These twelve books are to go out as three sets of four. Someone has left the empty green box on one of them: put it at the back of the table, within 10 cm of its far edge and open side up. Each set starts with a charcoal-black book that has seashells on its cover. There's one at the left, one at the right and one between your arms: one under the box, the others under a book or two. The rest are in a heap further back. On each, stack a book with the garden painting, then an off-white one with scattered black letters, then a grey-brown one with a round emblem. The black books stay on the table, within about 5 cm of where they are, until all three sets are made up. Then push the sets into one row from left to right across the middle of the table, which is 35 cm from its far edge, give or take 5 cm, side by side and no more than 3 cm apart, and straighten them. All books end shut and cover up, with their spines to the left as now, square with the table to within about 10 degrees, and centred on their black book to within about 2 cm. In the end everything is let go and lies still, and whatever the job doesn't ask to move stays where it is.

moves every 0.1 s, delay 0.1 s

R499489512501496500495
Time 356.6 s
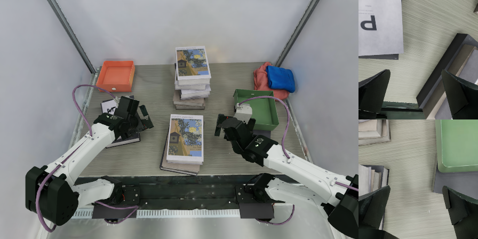C560 R553679345508554584599505487092 L455684346503585553592476533093

R498477523503493500495
R507470543504492499484
R512461561507492500487
R520468568507493500479
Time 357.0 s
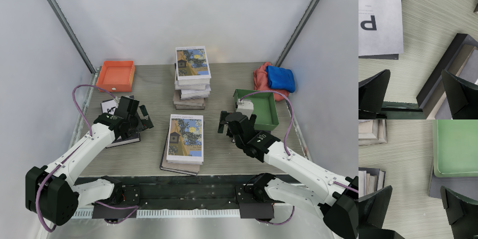C560 R557677350508556582599502488081 L455684346503585553592476533093

R524479567506493499487
R519487553506493499488
R513487542506495500500
R502481529508495501500
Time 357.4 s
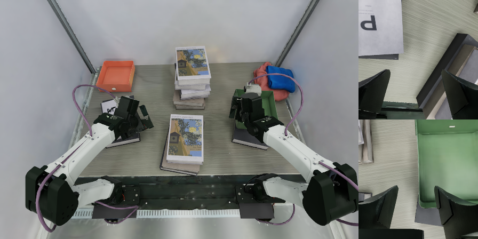C560 R569678365511558580599499487062 L455684346503585553592476533093

R496476522509496502500
R494485511506498502500
R496497502502500501500
R497497502
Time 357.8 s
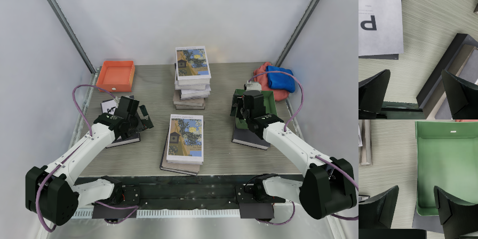C560 R569678368509558581599499490061 L455684346503585553592476533093

R498497502
R498497502
R498497502
R499497502
R499496502
R499497502
R498497502
R498497502
R499497502
R499497502
R498497502
R498497502
R499498508504500501494
R500499514506499501494
R499509520506498501484
R498516526507497501488
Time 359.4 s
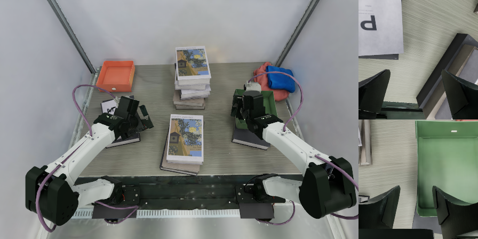C560 R569680368508558581599500490054 L455684346503585553592476533093

R499519525506498501474
R499518523506498501482
R499506519507499501469
R499498516507499502481
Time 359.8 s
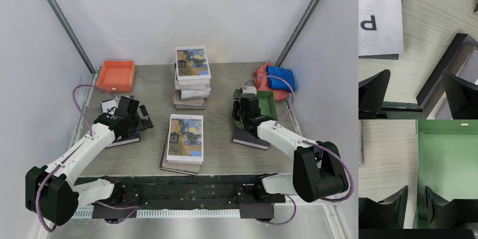C560 R569690372508560579600499491025 L455684346503585553592476533093

R499492513507499501479
R499491511506499501492
R500493508505499501500
R500494507504500500500
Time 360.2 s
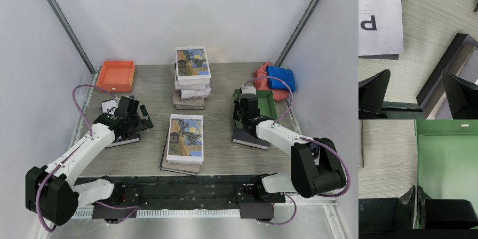C560 R569691373507559581600500491002 L455684346503585553592476533093

R498485507505501500500
R496477508505503501500
R493463514506503500499
R490449521508503500499
R484438537510499500499
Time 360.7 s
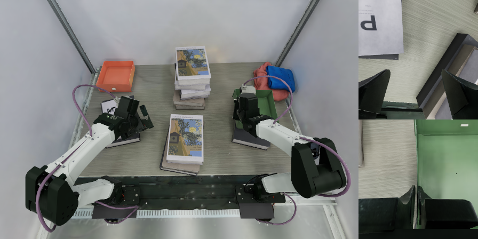C560 R569689374508560580600499491002 L455684346503585553592476533093

R479434551512496500499
R484445566510496500499
R488459573508496499499
R491474576506495499499
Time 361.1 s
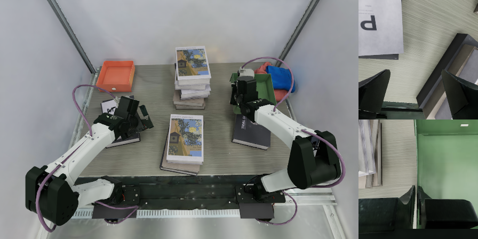C560 R563675388505554584600501493002 L455684346503585553592476533093

R492481578506495499499
R493486579506495499499
R491488580507495499499
R490493578507495499499
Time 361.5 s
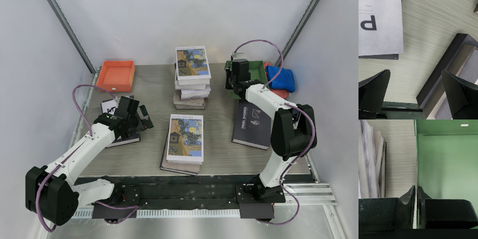C560 R560676410503556583600500497002 L455684346503585553592476533093

R492498575507495499499
R496504573507496499499
R500509570506496500499
R503511563507497500499
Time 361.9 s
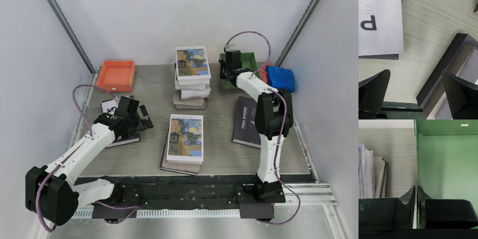C560 R557684432500556583600500500002 L455684346503585553592476533093

R505512556507498500499
R506510542507498499499
R504506533507499500499
R502500522506499500514
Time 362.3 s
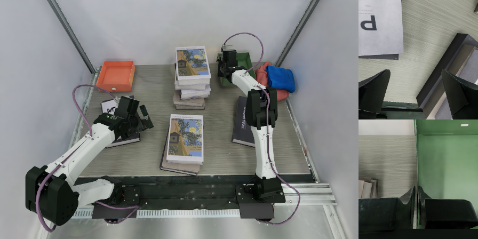C560 R559697445499558582600500501002 L455684346503585553592476533093

R501494517506499501507
R501489513506499501523
R501492510505499501515
R502493509504499501531
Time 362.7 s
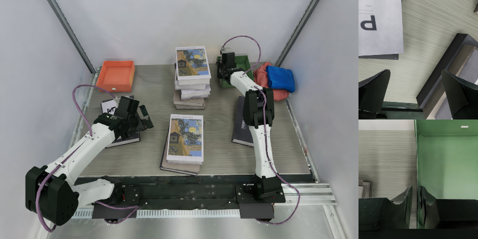C560 R559702447499559581600499501018 L455684346503585553592476533093

R502492509504499501518
R502479505505499501515
R501465502506500501500
R498452494506499501500 L501500500500501500500
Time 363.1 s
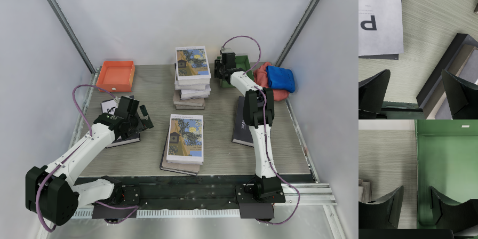C560 R559702446499559581600500502043 L455684346503585553592476533093

R495438487506499501500 L502499501500502500500
R495419486510494502500 L509486516506509497500
R494404490514490504500 L517473531511515495500
R489403496520483506493 L525459551517527493500
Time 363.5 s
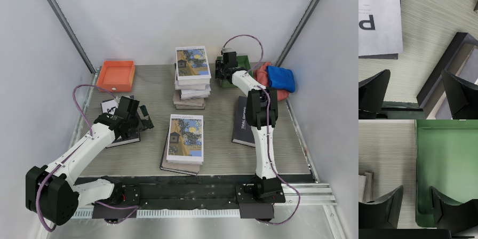C560 R559697441498561579600500503044 L456684346505585552592476530093

R484410501524477507493 L530446568523535492500
R484425500524474507489 L533441577527541491500
R483433499525472507494 L535441577529545491500
R482435495525470507490 L536444572531547490500
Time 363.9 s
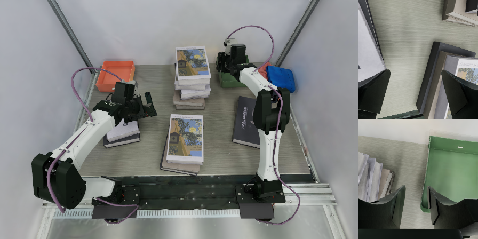C560 R556680439480550584598504521035 L462674363526577558594467502093

R480430492527469507494 L535444569532548489500
R479424490529469507490 L535446564533547488500
R480421486530470507494 L534446561534547488500
R480422482531470507490 L534448555536546487500
